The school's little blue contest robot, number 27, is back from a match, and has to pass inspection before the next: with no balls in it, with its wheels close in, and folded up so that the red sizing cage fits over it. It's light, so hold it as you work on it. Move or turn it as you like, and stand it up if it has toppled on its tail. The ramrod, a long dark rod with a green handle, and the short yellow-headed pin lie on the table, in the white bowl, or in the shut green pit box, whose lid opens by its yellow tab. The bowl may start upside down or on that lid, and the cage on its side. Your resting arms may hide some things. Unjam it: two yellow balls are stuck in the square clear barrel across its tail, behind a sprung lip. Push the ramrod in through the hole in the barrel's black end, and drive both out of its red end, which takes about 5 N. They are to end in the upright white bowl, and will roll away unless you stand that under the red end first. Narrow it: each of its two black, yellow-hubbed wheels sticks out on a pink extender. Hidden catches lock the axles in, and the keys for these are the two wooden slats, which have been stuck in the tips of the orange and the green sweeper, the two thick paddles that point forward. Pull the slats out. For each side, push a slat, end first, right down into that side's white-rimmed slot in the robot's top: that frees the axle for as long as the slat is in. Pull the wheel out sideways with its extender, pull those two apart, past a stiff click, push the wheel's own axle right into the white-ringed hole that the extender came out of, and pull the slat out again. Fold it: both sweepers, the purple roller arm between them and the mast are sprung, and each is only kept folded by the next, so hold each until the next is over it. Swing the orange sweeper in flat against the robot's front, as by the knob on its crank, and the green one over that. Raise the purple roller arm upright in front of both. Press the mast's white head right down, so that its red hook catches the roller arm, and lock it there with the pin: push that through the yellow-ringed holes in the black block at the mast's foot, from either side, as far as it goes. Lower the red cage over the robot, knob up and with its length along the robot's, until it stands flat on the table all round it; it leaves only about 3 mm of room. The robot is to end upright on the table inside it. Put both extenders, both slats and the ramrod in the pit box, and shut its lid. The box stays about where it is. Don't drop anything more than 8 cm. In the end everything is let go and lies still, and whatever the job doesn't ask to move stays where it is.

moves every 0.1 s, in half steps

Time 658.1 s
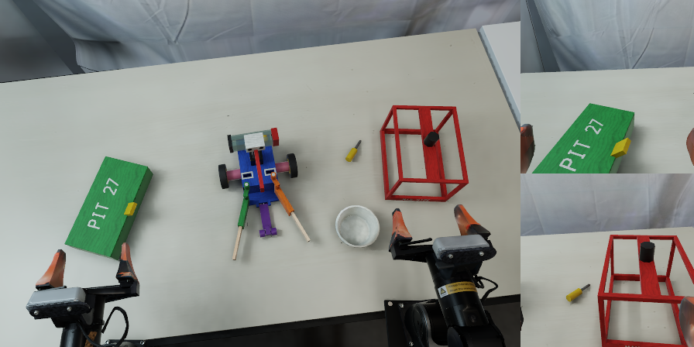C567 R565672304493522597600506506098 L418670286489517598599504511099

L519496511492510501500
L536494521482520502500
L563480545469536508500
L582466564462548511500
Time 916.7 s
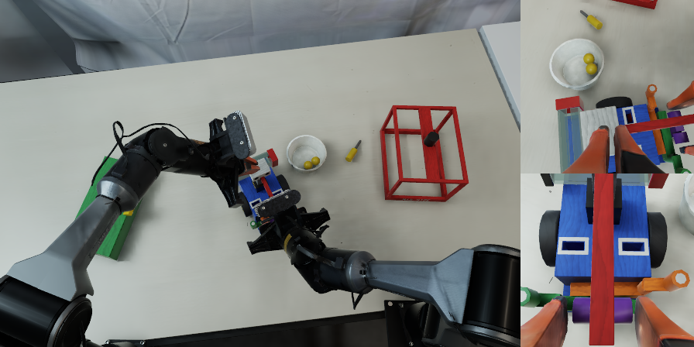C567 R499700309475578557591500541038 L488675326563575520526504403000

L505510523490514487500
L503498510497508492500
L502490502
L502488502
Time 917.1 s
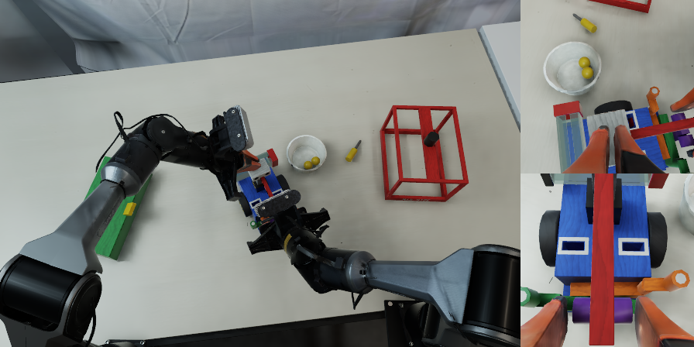C567 R499700309475578557591500541038 L488677328566573515522499402000

L500488502
L500488502
L500492502
L500494502
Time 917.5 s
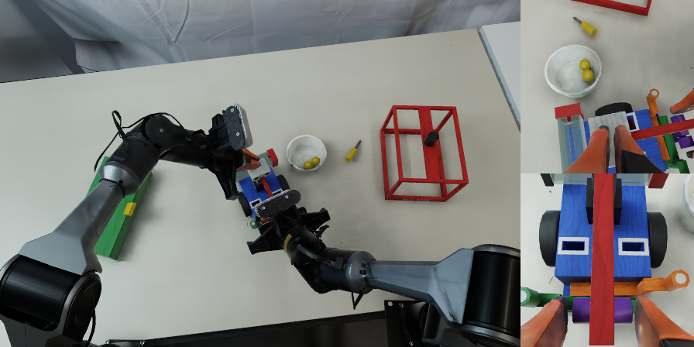C567 R499700309475578557591500541038 L488676329567573515522499402000

hold
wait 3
L502514500498498500500
L506528499
L506550499498498502500
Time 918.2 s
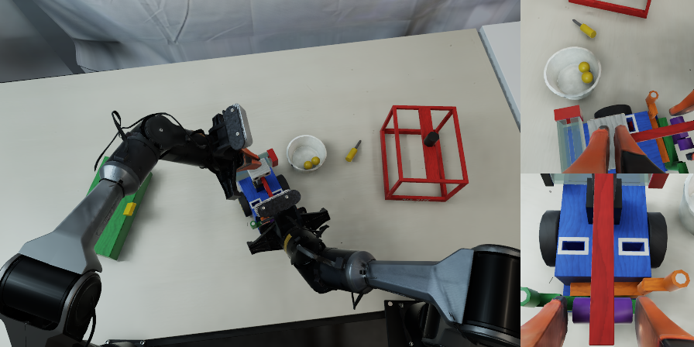C567 R499700309475578557591500541038 L489677329568572514522499402000

L506570497497496504500
L502580498497496506500
L501580496497498506500
L499574494495500505500
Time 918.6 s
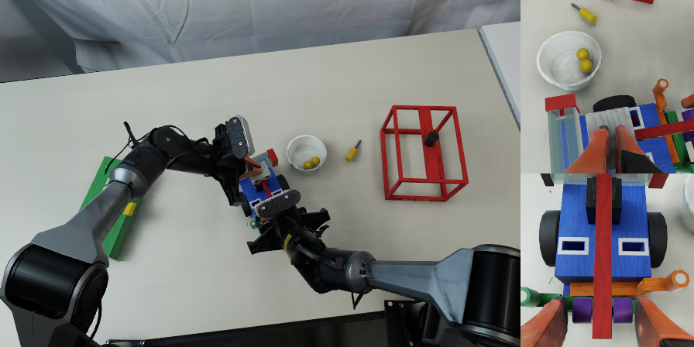C567 R499700309475578557591500541038 L489686329567573515523498403000

L497574492495500505500
L497564492495500505500
L497554492495500505500
L497542492495500505500
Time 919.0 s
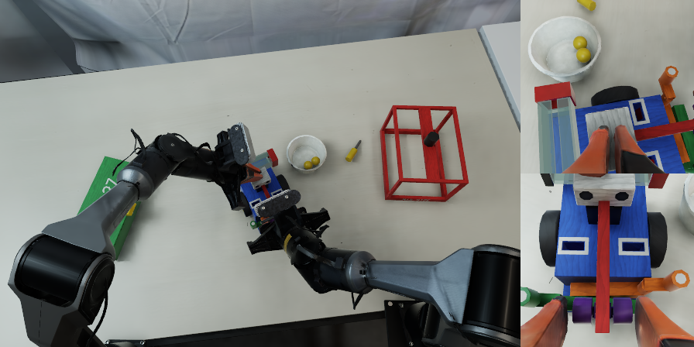C567 R499700309475578557591500541038 L489692329567573514523498403000

L497532492497500506500
L495532491495500505500
L495532491495500507500
L495530489495500507500
L495530491495500505500
L495530491495500505500
L495528491495500505500
